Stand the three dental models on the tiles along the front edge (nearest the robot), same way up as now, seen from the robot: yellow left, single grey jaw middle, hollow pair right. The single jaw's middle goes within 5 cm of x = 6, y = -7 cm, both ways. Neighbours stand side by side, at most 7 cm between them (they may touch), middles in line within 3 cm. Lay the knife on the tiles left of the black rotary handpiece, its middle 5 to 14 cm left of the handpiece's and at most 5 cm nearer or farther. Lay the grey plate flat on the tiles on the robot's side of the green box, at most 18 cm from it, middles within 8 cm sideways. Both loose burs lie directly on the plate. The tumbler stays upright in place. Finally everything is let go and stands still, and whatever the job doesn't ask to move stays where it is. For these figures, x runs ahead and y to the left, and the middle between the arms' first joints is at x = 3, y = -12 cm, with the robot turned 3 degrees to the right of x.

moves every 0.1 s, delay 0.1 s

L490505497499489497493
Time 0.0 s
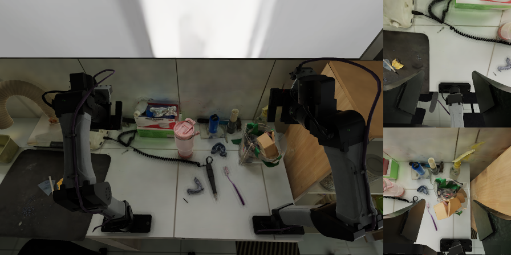C555 R574636362502556583600499498087 L422664365501589546600499498087

L480511495497477494493
L465519490495465492495
L456522486495458491500
L450524484494455491500
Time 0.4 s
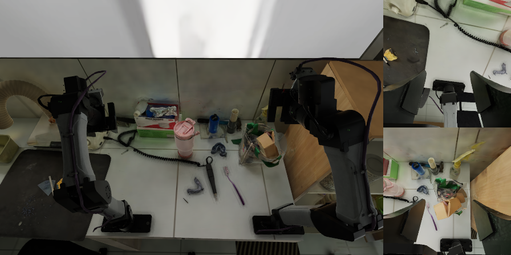C555 R574636362502556583600499498087 L415669363497591541598494520080

L449523483495453491500
L449524483495453492500
L448528483495453491500
L447532483494452491500
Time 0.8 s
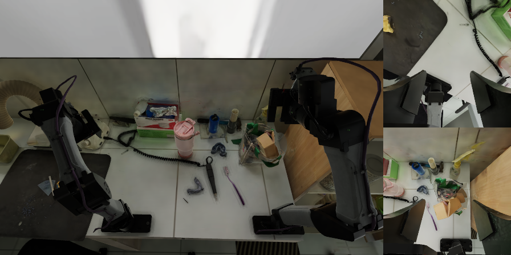C555 R574636362502556583600499498087 L398677356488594531577489563080

L446532482495451491500
L446534482495451491500
L446535481496451491500
L446539481496451491500
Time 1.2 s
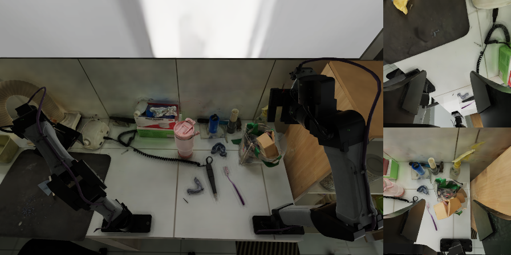C555 R574636362502556583600499498087 L381687349485597519536488592080

L446542481496450492500
L446547481496451492500
L446551480496451492500
L451554479495455493500
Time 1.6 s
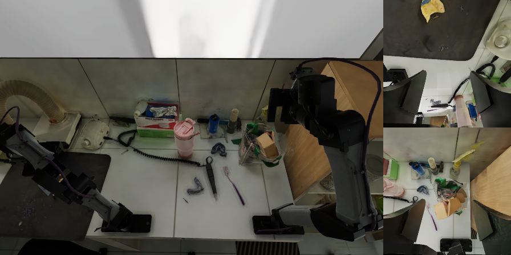C555 R574636362502556583600499498087 L363701343488599508487490599080

L456554480495460493500
L472549482495471494500
L485545483495480493500
L495528488496488495500
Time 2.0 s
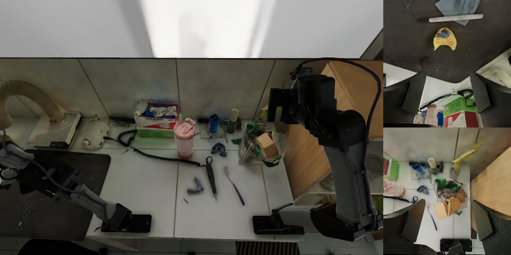C555 R574636362502556583600499498087 L350717337494600501452496588080

L499516493497493497500
L501507495497496498500
L503505495497497498500
L504505494497497497500
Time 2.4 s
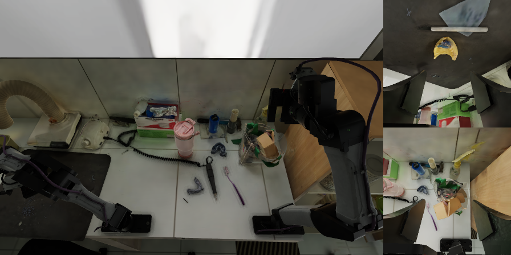C555 R574636362502556583600499498087 L348722336495600500447497585080

L505505494497497497500
L505504495497498497500
L505504495498499497500
L505503496498499497500
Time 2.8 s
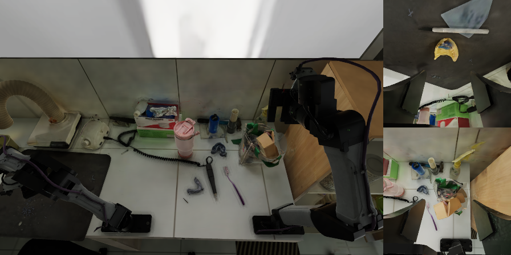C555 R574636362502556583600499498087 L348722335495600499445498584080

L505502496
L504500497
L504500498
L504499498
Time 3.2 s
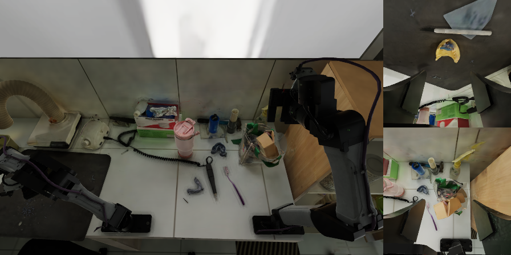C555 R574636362502556583600499498087 L349723335496600498445500583080

L502499499
hold
hold
hold
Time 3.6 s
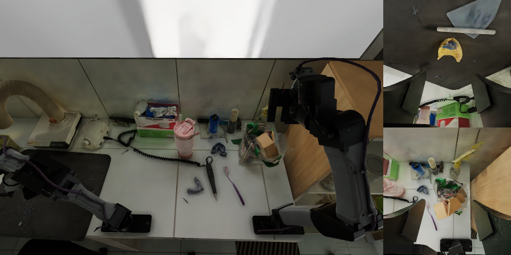C555 R574636362502556583600499498087 L350723334497600497445501583080

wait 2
L489507503501506503500
L480515505502511505500
L479524505502510505500
L479527506503508507500
L486526505503505506500
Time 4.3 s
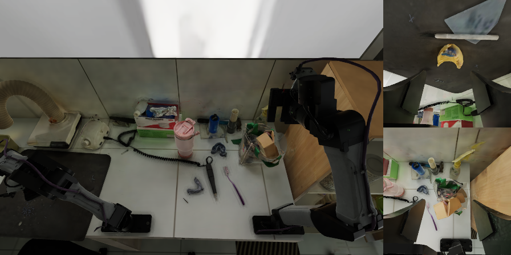C555 R574636362502556583600499498087 L348728334499600496448502586080

L493526503502504504500
L495523502501504502500
L495520502501504502500
L494512503502503503500
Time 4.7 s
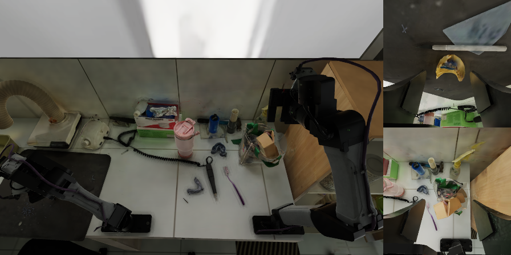C555 R574636362502556583600499498087 L349735333500600496450503586080

L493507503502503503500
L492504504502503504500
L492503504502503504500
L492503504502503504500
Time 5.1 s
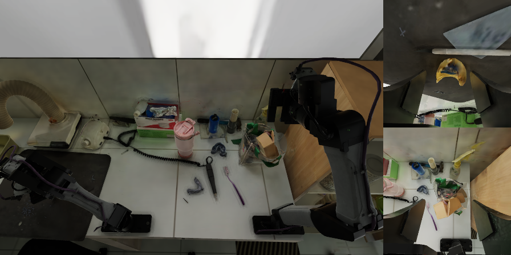C555 R574636362502556583600499498087 L349737333500600496450503587080

L493503504502503503500
L495502503502502503460
L497502502501502502460
L499501502501501501474
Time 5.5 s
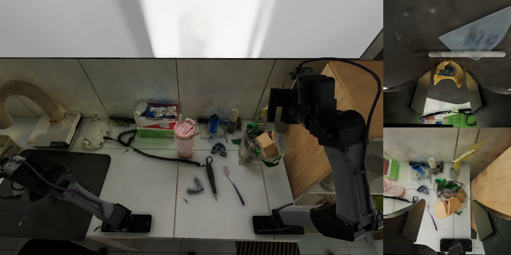C555 R574636362502556583600499498087 L347737334497600497451501587059

L499500501500501500485
L500500501500500500485
L500500501500500500485
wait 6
L506485497499504498490
L513470493497508496490
L531456493496519498490
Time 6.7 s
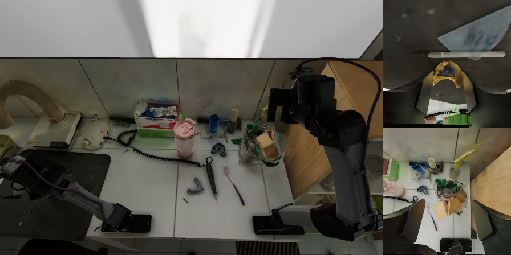C555 R574636362502556583600499498087 L348737334498600497453501588053

L546442492495529501490
L566439491495537503490
L582444488493542502490
L591461482491542499490
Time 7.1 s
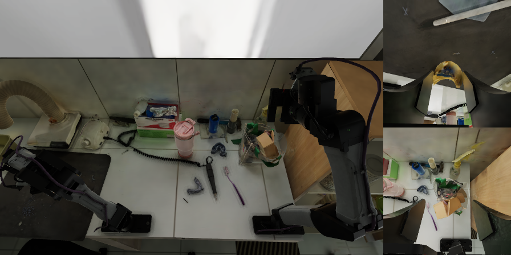C555 R574636362502556583600499498087 L360726334494600496478503598053

L593474478489542497490
L593483477489542496490
L592486477489542496490
L590487477491541497490
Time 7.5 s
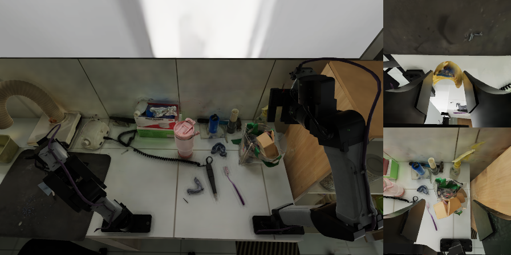C555 R574636362502556583600499498087 L389720332492599491523510597053

L588489475493541497490
L581491473495538497490
L574492471496536497490
L565494471497531497490
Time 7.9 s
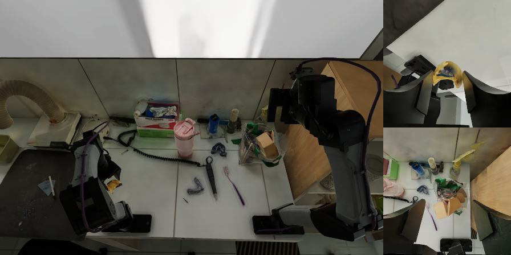C555 R574636362502556583600499498087 L417718329489599493567513573053

L562495471497528496490
L558496470497525495490
L555496469498523494490
L552496466498522494490
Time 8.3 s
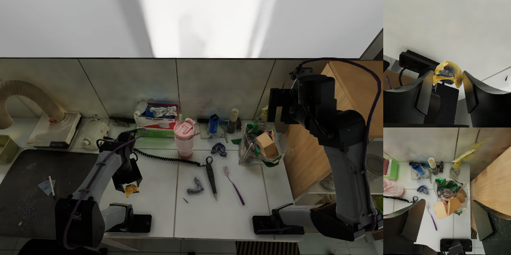C555 R574636362502556583600499498087 L437719325489599498591511540053

L550496465499522493490
L550498465500523493490
L550501466501524492490
L555506467502527491490
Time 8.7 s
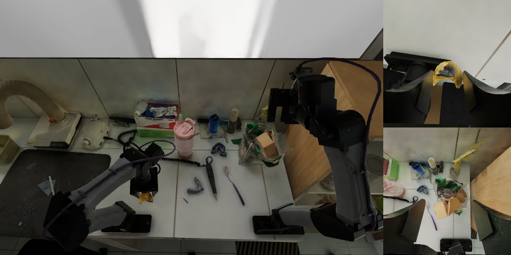C555 R574636362502556583600499498087 L454719317493600502600507506053

L560511469503529490490
L559519466503529491490
L557524464503527490490
L539528469501519493490
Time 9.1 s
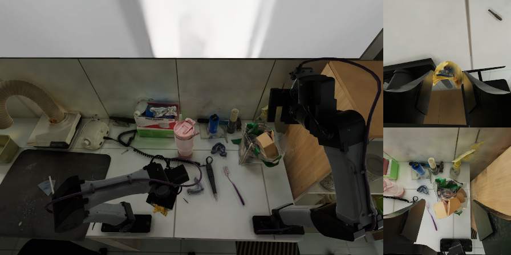C555 R574636362502556583600499498087 L471724306500600505594502467053

L523531476500512496490
L510526487499504497490
L505520493
L503513495499498498490
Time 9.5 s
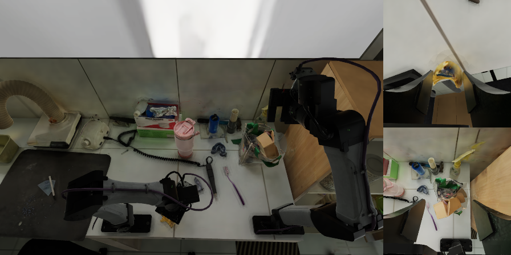C555 R574636362502556583600499498087 L476734299501600505587502451053

L500511495
L500506495
L500502496
L500500496
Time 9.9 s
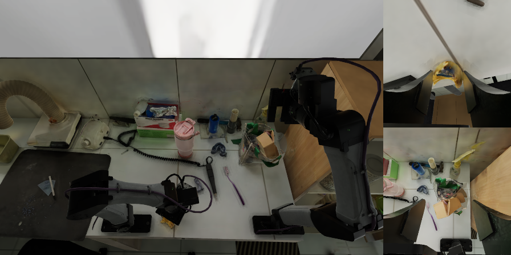C555 R574636362502556583600499498087 L476738299501600505587502451053

L499500496
L499500496
L499500496
L499500496
L499500496
L499500497
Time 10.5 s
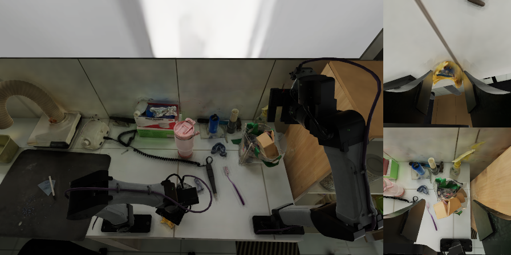C555 R574636362502556583600499498087 L476738299501600505588502452053

L499500497
L499500497
L499500497
L499500497
L499500497499499500523
L499500497499499500523
L499499497499499500519
L501497498
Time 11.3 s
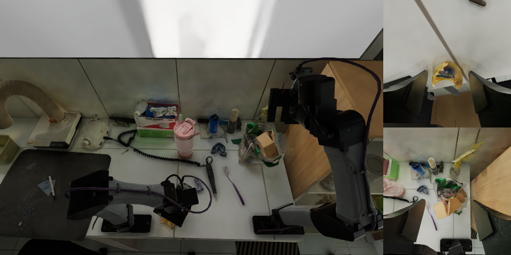C555 R574636362502556583600499498087 L476739298501600505588501453075

L501497499
L501497499
L501497500
L489484498499501505500
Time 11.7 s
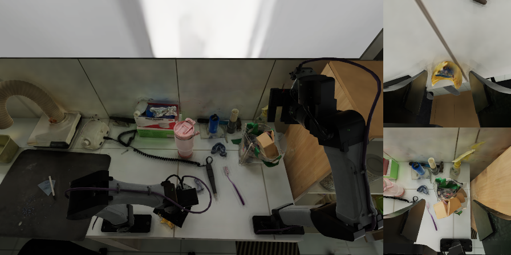C555 R574636362502556583600499498087 L476739298501600504588501453075

L478471496498502510500
L489455503499512506500
L504446510500523499500
L516449519501532496500
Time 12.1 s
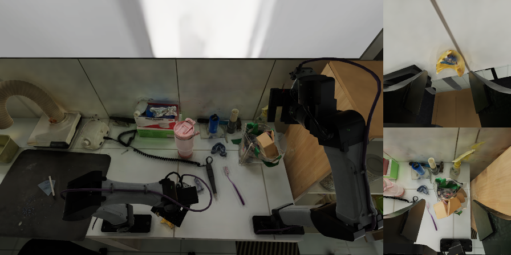C555 R574636362502556583600499498087 L475731298499600504586503450075

L520457525501537495500
L521468531502540497500
L523478534503542498500
L525487535503544498464
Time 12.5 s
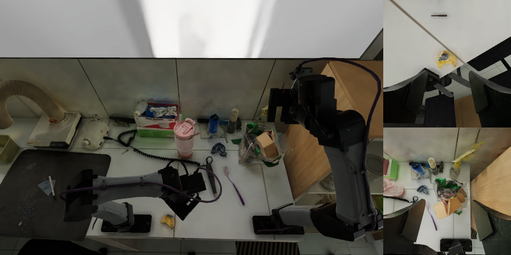C555 R574636362502556583600499498087 L485717305510599505567497425075

L528490537504544496464
L532495539505543495478
L537499542506542493500
L540508541506538492500
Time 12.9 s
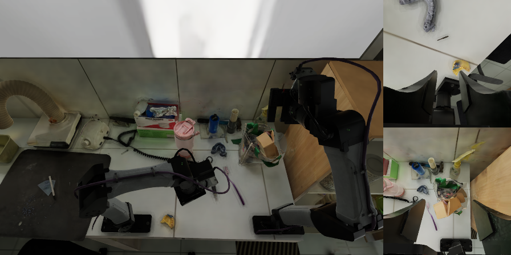C555 R574636362502556583600499498087 L492715315513599503534498406040

L541514540506534490500
L529523529504524494500
L517528521501515497500
L511521514501509498500
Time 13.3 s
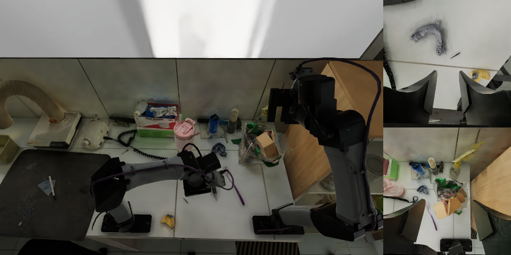C555 R574636362502556583600499498087 L499721324516599501507500400040

L506514510501506498500
L504508507501504499500
L504506506500503499500
L503506506
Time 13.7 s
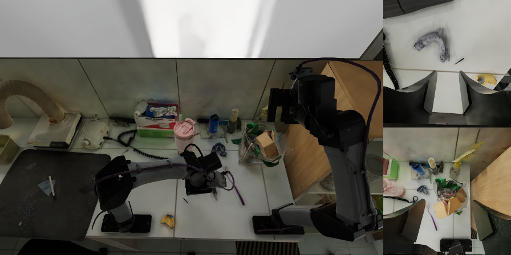C555 R574636362502556583600499498087 L501723325517599501503500400040

L503506506
L502505505
L502503503
L501502501
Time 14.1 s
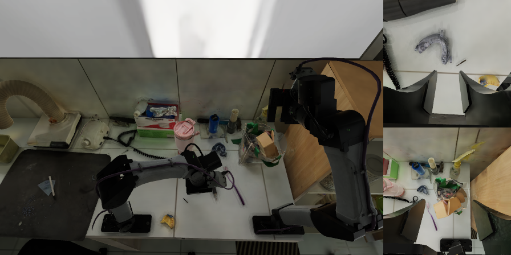C555 R574636362502556583600499498087 L501725326517598500501500400040

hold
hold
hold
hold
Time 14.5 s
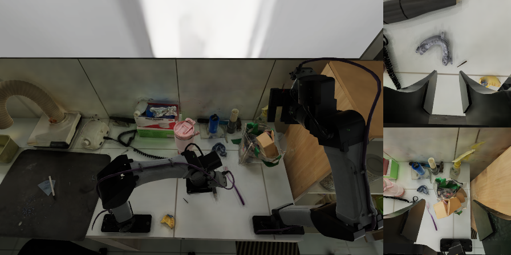C555 R574636362502556583600499498087 L502725327518598500501500400040

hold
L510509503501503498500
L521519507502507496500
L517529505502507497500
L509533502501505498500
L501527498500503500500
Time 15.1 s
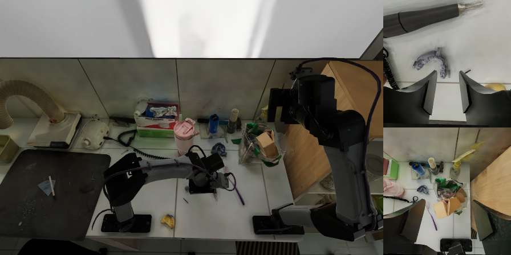C555 R574636362502556583600499498087 L504732328518598500497500400040

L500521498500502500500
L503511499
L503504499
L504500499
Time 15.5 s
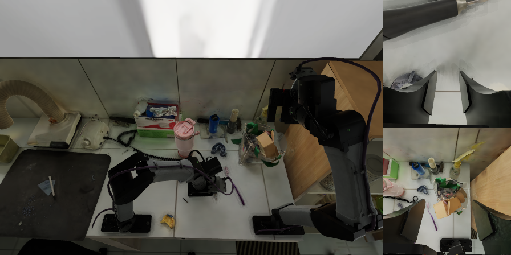C555 R574636362502556583600499498087 L503739327516599499496499400040

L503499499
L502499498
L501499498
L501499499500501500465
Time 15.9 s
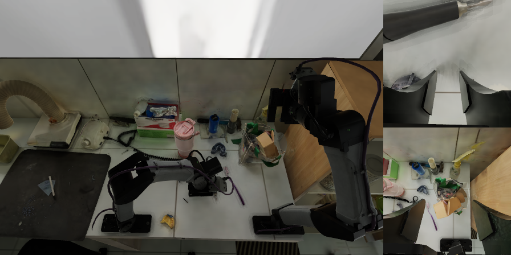C555 R574636362502556583600499498087 L504739328517598499495500400040

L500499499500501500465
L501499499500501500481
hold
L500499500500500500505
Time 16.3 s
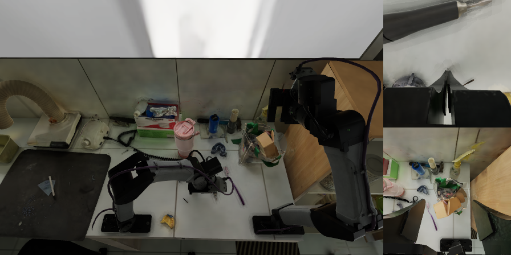C555 R574636362502556583600499498087 L504739328517598499495500400001

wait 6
L489486495498501505500
L477472490496501510500
L473452502498501511500
L474434517501500509500
L477442538505497505500
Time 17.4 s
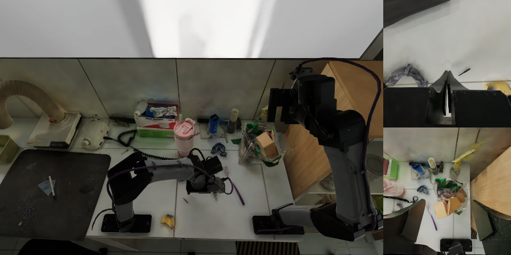C555 R574636362502556583600499498087 L500733327511599496494496400001

L474459553507492504500
L467491540503492508539
L468511523500494510539
L477513508499498509523
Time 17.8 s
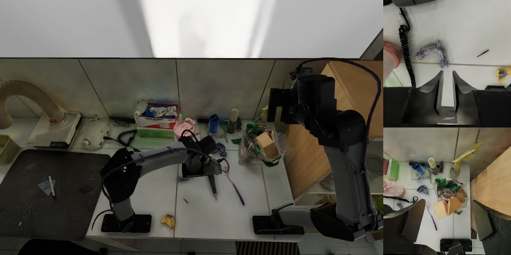C555 R574636362502556583600499498087 L495722340512599500502500400027

L483512501499500509500
L487507501500500507500
L489504501501499506500
L489504501501499505500
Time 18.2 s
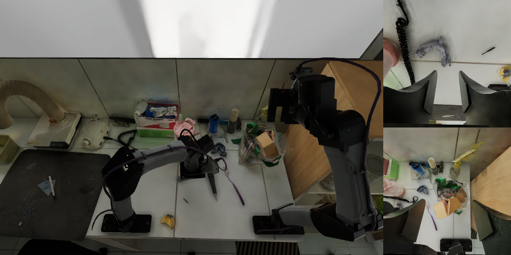C555 R574636362502556583600499498087 L493724341508600499502499400039

L489504501500499505500
L490504501500499505500
L493502500500500504500
L494501500
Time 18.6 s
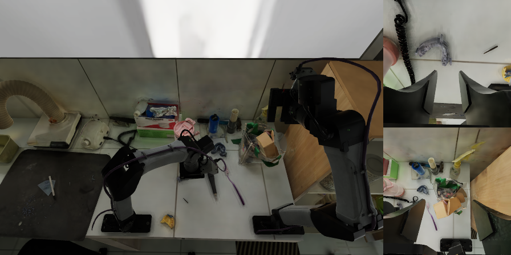C555 R574636362502556583600499498087 L492725341506600500503500400039

L496500499
L498500499
hold
hold
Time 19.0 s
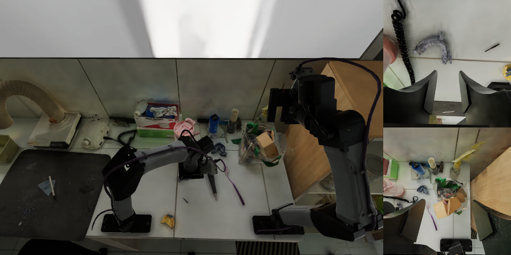C555 R574636362502556583600499498087 L491725341504600500503500400039

hold
hold
L507510507501500497500
L514521514503501495500
L512531512502501496500
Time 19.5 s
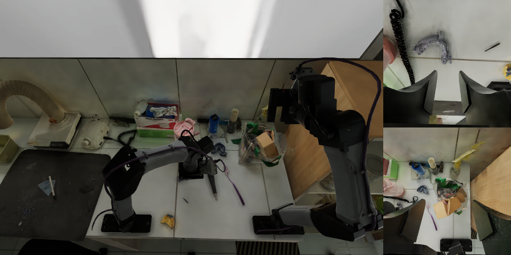C555 R574636362502556583600499498087 L490727341503600499502499400039

L510535508502501496500
L507528504502500496500
L507521504502500496500
L510512506502500495500
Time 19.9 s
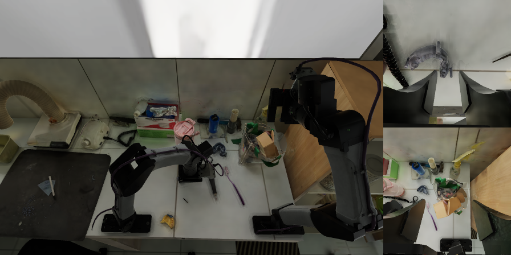C555 R574636362502556583600499498087 L489737341500600497502497400039

L511506507502500495500
L511503506502500495500
L510501506503500496500
L509501505502500496500
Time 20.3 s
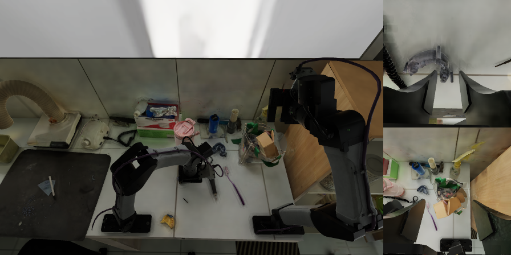C555 R574636362502556583600499498087 L489739341500600498502498400039

L509501505502500496500
L508501504502500496466
L506501503501500497466
L504501502501500498481
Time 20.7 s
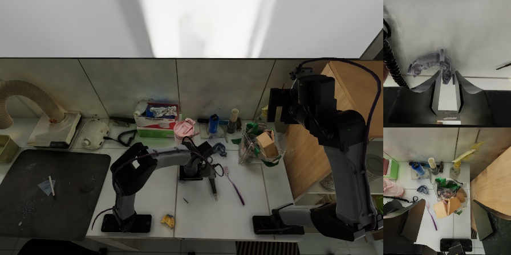C555 R574636362502556583600499498087 L490739343502600499502499400022

L501500500500500499487
L501500500500500500487
L500500500500500500487
L500500500
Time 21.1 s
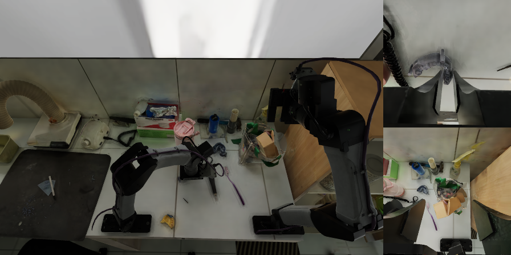C555 R574636362502556583600499498087 L491739343503600500502500400019

L501500500
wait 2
L495485494498501503490
L489470489497502506490
L496456472499511504490
L505445458501519502490
L512445437503529498490
L513451426503533496490
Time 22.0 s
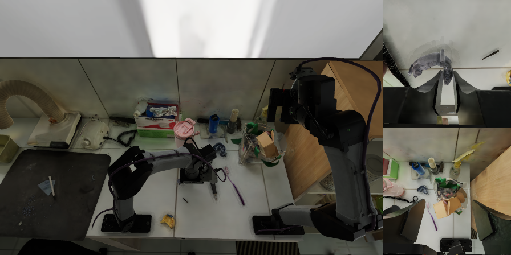C555 R574636362502556583600499498087 L492731335501600499490499400019

L510470421501535496490
L505488419500535498490
L501507427499532500490
L502515435500529498490
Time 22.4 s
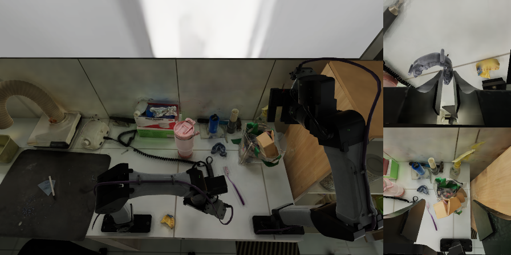C555 R574636362502556583600499498087 L499724309506600499452502412019

L501521456499520498490
L500525471499514498490
L500523486499507499490
L499522493499503500490
